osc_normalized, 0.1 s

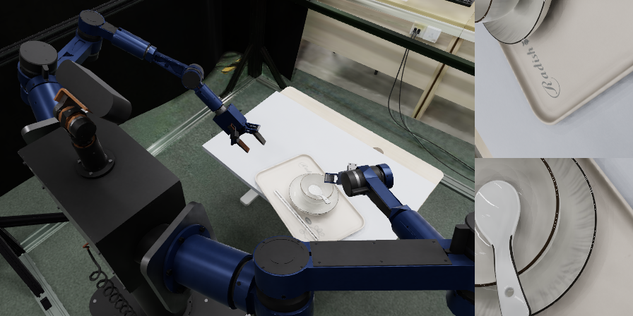R 564 -262 159, 38 40 -84, 60 -79 -10, 74. L 479 38 167, 25 -69 -68, -33 60 -73, 73. Camera -160 -485 1104, 46 44 -77, 70 -72 0

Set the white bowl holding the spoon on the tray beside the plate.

[0.000, 0.000, 0.000, 0.000, 0.000, 0.000, -0.91, 0.000, 0.000, 0.000, 0.000, 0.000, 0.000, -1.00]
